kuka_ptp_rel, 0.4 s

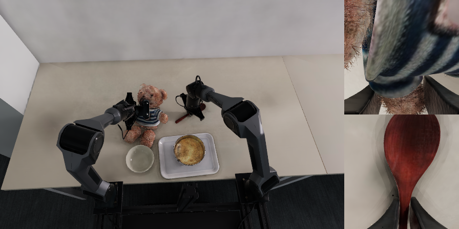R joints 33 128 -89 2 54 86, 373 -75 13, 1 0 -100, -84 -55 -1, 10. L joints -21 101 -48 35 21 42, 361 212 72, 47 5 -88, -88 5 -47, 41. Camera -120 47 945, 46 -3 -89, -4 -100 1

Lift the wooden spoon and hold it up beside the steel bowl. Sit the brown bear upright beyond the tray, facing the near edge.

R: PTP_REL {A1 -0.47, A2 -8.51, A3 4.82, A4 3.74, A5 1.90, A6 0.66}
R: GRIP(0.0)
L: PTP_REL {A1 -0.29, A2 -1.00, A3 -4.74, A4 -6.54, A5 5.34, A6 6.38}
L: GRIP(0.0)
